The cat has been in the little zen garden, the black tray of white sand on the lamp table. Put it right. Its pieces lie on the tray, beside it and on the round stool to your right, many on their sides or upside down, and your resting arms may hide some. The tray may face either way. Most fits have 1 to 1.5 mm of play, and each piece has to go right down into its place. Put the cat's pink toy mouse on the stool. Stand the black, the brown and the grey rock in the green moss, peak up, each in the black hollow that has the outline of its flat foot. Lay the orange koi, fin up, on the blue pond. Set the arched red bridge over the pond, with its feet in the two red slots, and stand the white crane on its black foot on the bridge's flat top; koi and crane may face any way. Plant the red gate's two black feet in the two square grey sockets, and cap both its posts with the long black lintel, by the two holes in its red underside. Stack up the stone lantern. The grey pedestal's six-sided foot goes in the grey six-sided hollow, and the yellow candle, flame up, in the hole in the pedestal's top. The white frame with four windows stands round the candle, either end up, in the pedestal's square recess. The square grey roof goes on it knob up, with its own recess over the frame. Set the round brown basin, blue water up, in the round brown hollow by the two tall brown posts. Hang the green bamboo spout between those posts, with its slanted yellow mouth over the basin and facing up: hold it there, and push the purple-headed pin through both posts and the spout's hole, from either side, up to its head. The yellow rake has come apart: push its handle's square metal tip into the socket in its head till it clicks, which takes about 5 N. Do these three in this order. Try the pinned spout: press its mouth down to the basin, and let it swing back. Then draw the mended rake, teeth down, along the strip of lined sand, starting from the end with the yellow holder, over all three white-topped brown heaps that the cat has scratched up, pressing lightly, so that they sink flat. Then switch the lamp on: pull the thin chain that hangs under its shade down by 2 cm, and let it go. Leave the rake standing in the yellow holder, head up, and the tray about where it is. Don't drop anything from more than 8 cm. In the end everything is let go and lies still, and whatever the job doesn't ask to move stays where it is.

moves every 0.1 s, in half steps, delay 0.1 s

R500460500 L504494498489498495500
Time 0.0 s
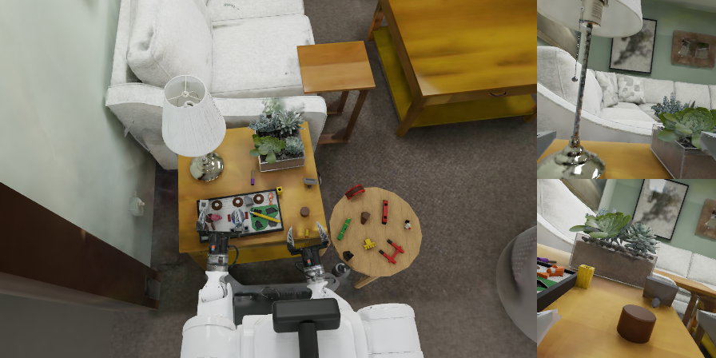C566 R535849353480493598595473517108e571781251 L457816360502484599599489496108e465781221

R500420500 L505486496477496488500
R517428490490504497500 L510472490467494481500
R530464482477506491500 L512468487459492478500
R535470479465508487500 L517456483458502476500
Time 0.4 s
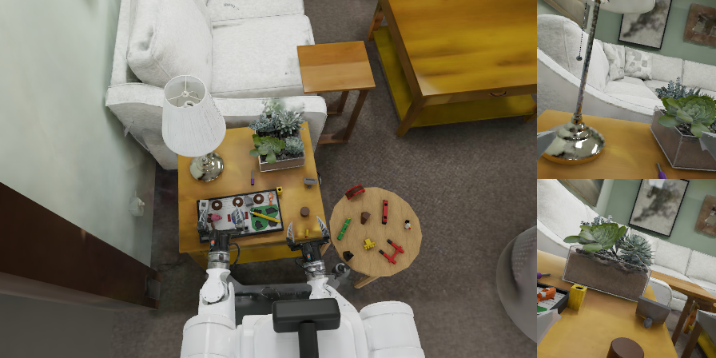C566 R536838355482499598594471517108e582779239 L458815359498505600598479503108e467778214

R540462480457510484500 L520450483461512476500
R544444480456506500500 L516444485467524478500
R547438480455502514500 L517440487471532479500
R551434481459500525500 L511438488470532483500
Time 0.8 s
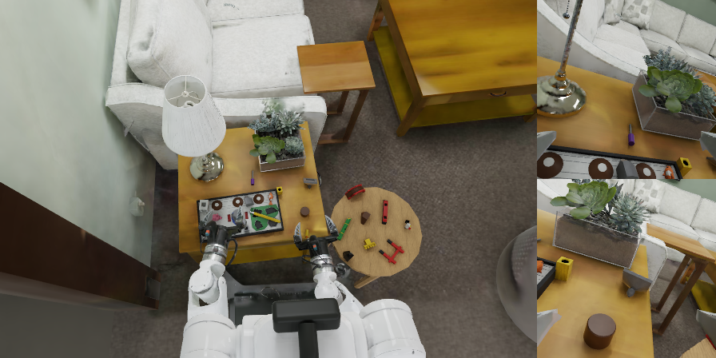C566 R544831352488531594594473521108e595771227 L464808355514534593592461500108e463775208

R549432481464500533500 L512438491469530488500
R550434482472500539500 L507446498474520498500
R547434483478502543500 L499456504478508506500
R550444479481508546500 L505462504480506507500e389478547
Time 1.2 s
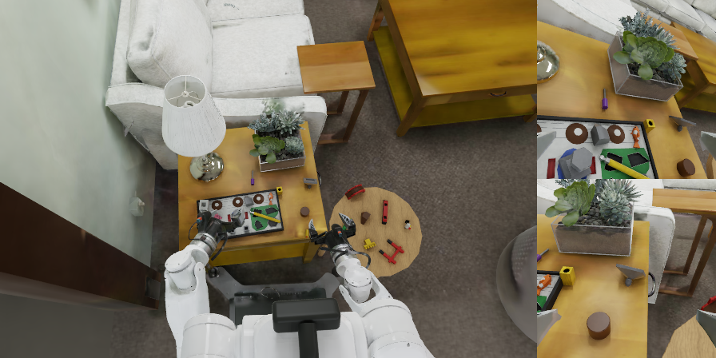C566 R554817350478548585597504523108e607761220 L467799352532552579588453495108e452777217

R550444479486514547500 L508470499477508511500e357456549
R551448478477524538500 L505480494474506515500e371452564
R550448479469530532500 L505478494474506518500e402460579
R544436488467526521500 L504474498475506521500
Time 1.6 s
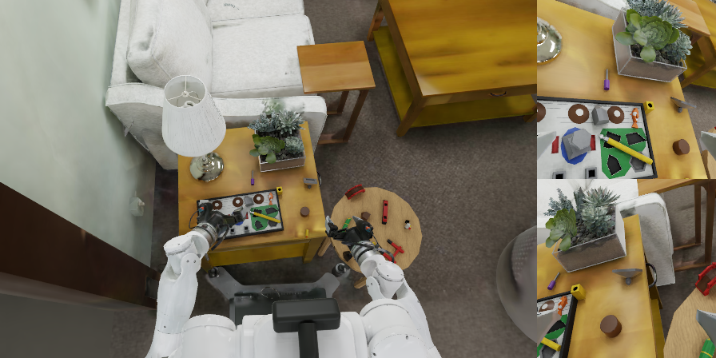C566 R565806347474554580593536506108e608755214 L468795351532567567590456501108e431771228

R548438493464522508500e483544540 L503472502477506521500
R535438503470516500500e506542569 L504468505477506525500e408412619
R526444509478508496500 L500470503473504530500e413390635
R523452509479504495500 L491474506476506532500
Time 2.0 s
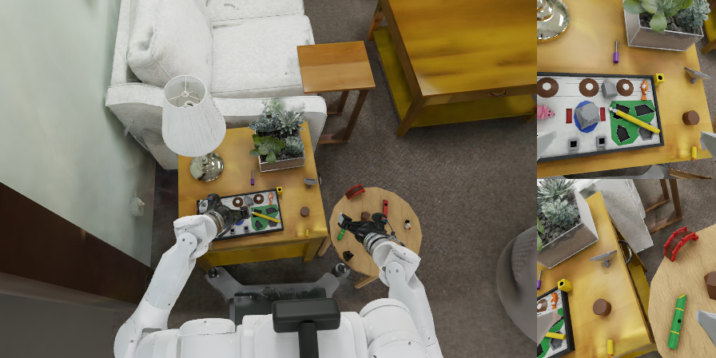C566 R573799343481571567590540483108e605761218 L471792349526581552594466505108e418762246

R526454509479504495500e588462589 L495472511480506527500
R530454510478498486500e625410607 L500474510482504524500e467378600
R540460502472488474500 L489474512484502525500
R538462503474484471500 L490474510482502524500
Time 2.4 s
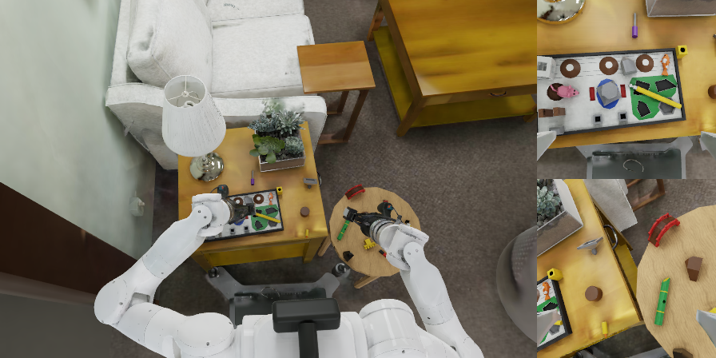C566 R577791341484585550591532474108e622753239 L472790347510594533599487505108e410740270

R536462509479488475500e578348597 L489474512484502525500
R528468508481490479500e561328582 L489478515494502515500
R535474506481490476500 L493482517502502507500
R533472509487492478500 L497494508e498468503
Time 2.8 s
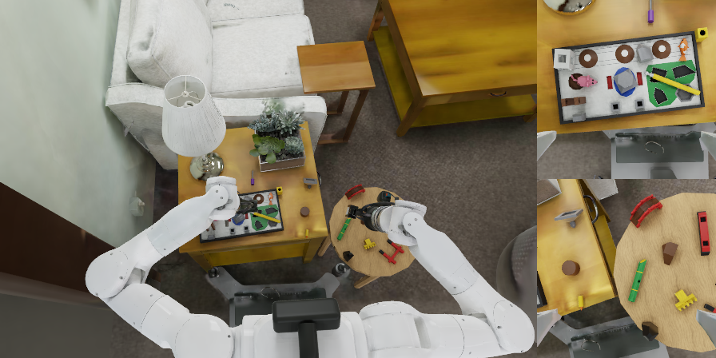C566 R580788339492595531596515478108e636728257 L471787347499597524600500504108e410721282

R529458524493494482500e493496554 Le496464502
R507458528495492489500 L492494504
R499464524496494492500 L495494504
R504464525
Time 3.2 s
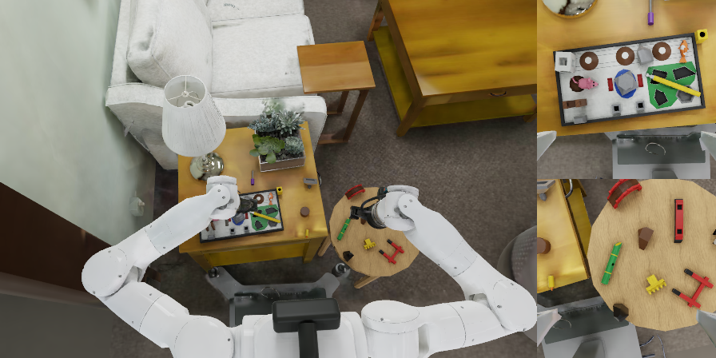C566 R584787338502598520598502482108e636722266 L471786348499597524600500504108e410717282

R509466529507500498500 Le498486499
R505480516 Le498486499
R503496502 L496498502
hold
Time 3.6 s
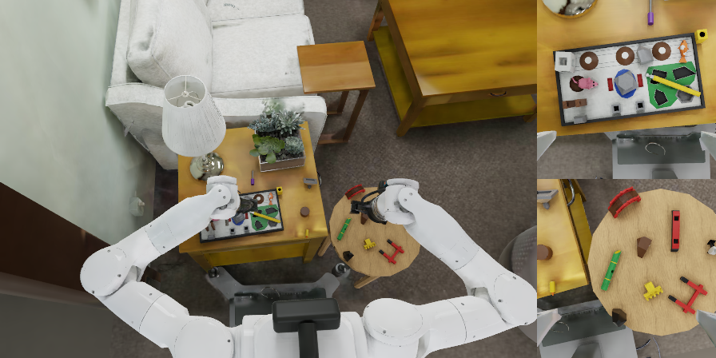C566 R585782341503598521599500484108e636717270 L471786348499597524600500504108e410716282

hold
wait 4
L505514504499514502500
L510526507498528503500
L520546507494542505485
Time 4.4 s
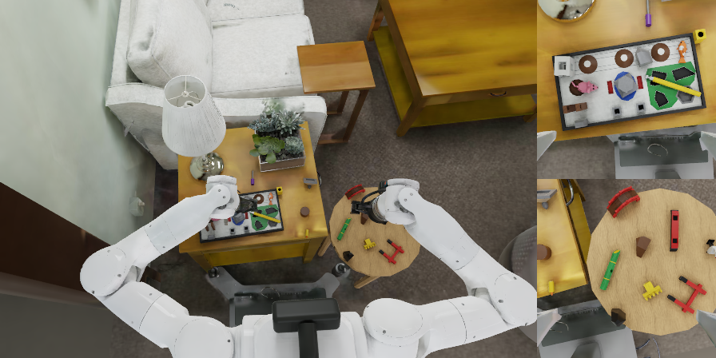C566 R585782341503598521599500483108e636717269 L471787349500597524600501497108e410716283

L527556510492552507485e520500527
L527556507494546505482e520498527
L518548509495536506489
L520546510495536506483
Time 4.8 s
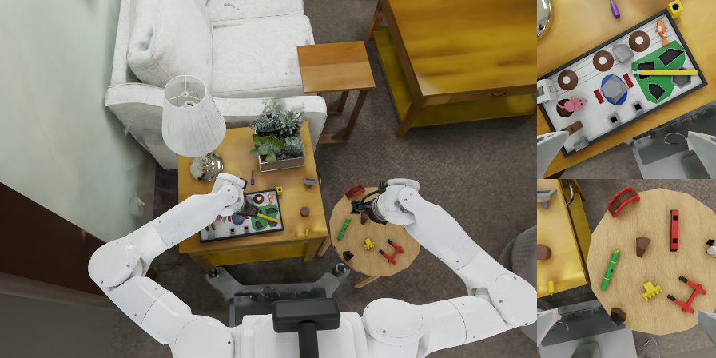C566 R585782341503598521599500484108e636717269 L475797352503598521594504466087e413716287

L527552507494538505488
L526558512495544506479
L520560520496550509484
L523566517495554511476e560474554
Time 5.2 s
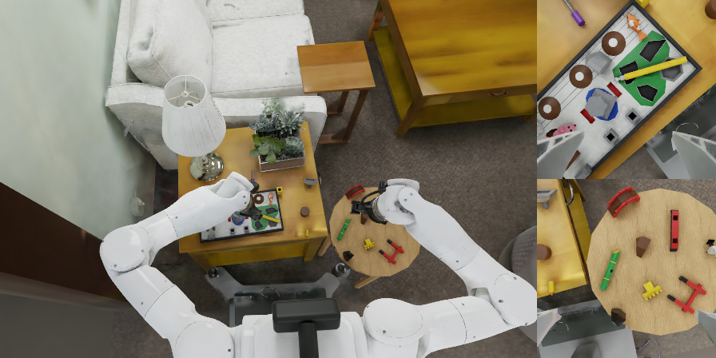C566 R585782341503598521599500484108e636717269 L481809354506598517579505439062e420711294

L527570517495554511483
L531572515493554510477
L532576514491556508484
L529574514493556510492e595494550
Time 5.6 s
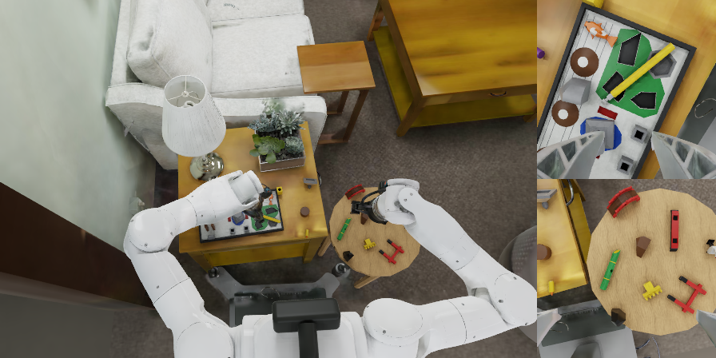C566 R585782341503598521599500484108e636717269 L487822358506599511549507413032e433709304

L525572516495554511500e597504544
L521562518497556510500
L521558515496556509500
L517552507493554510500
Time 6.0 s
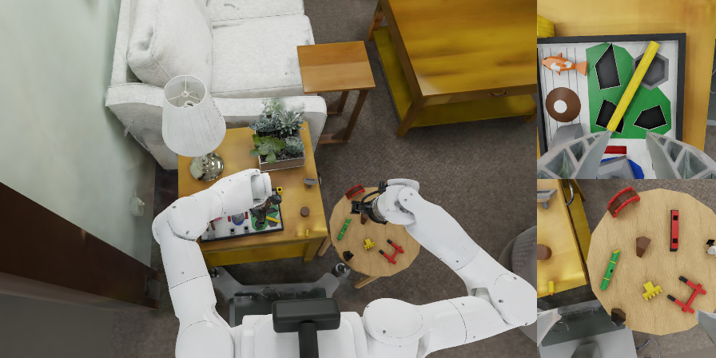C566 R585782341503598521599500484108e636717269 L493835362504600505510505401027e450710312

L517544507494554508500
L514534505495546506500
L510528503495536506500
L507516500499520504500
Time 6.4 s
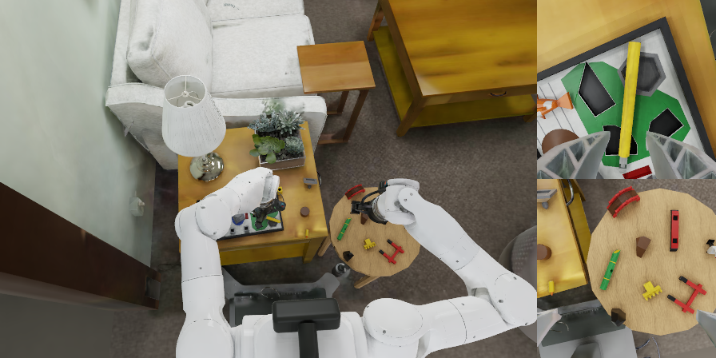C566 R585782341503598521599500484108e636717269 L495843363500600501474501403027e461715315

L506508499502506501500
L504502498
hold
hold
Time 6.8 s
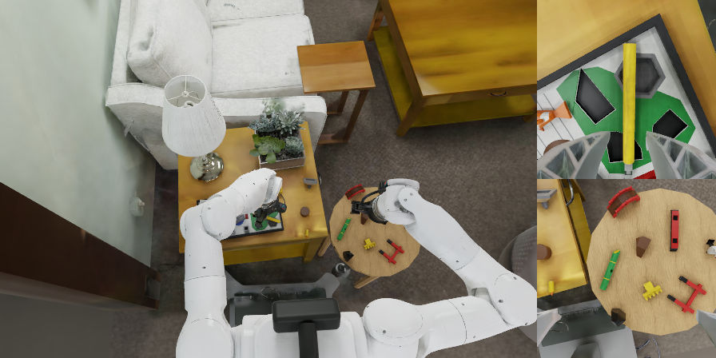C566 R585782341503598521599500484108e636717269 L496844363499600501469501405027e464717315

L504522498498500499500
L505544496498502496500
L503552492
L502548494
L505532496
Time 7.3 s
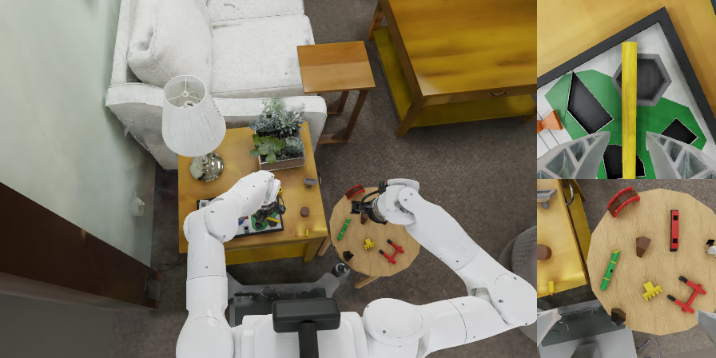C566 R585782341503598521599500484108e636717269 L496850363501600500468500405027e465721314

L505522494
L504510498
L504504498
L504502498500500500473
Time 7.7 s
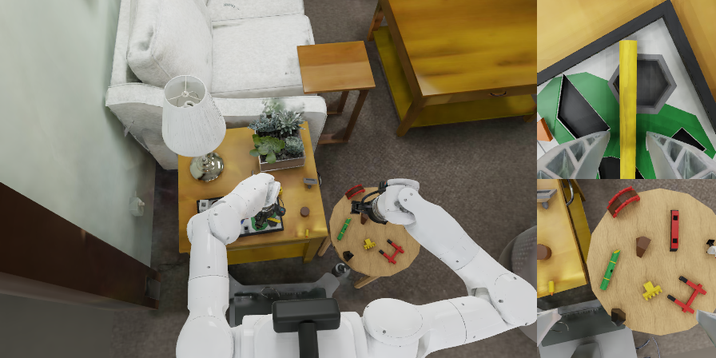C566 R585782341503598521599500484108e636717269 L496854363501600500469500405027e466725314

L504502498500500500473
L504502498500500500486
L505502496500502500491
L505502496500502500491
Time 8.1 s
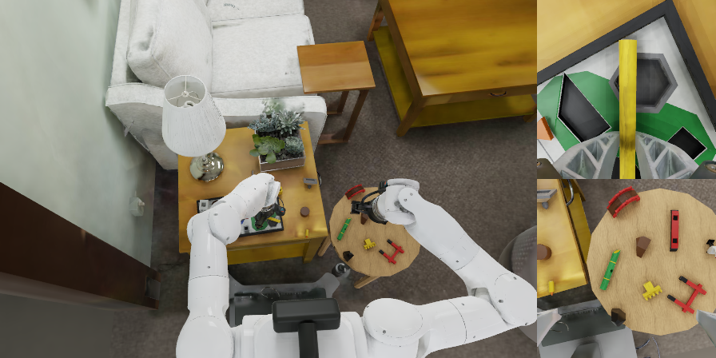C566 R585782341503598521599500484108e636717269 L496854363500600500469500405010e466725314

L505502496500500500491
L504488498
L504476498
L504460501
L503450502
L503446502
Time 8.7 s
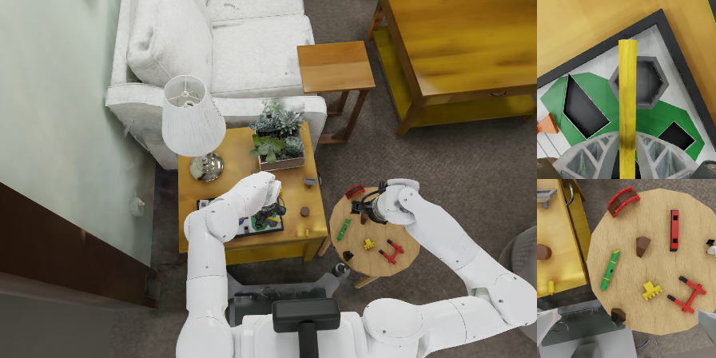C566 R585782341503598521599500484108e636717269 L496851363500600500469500405010e465722314

L502446501
L502468501e483480500
L502488501e488498499
L504500498
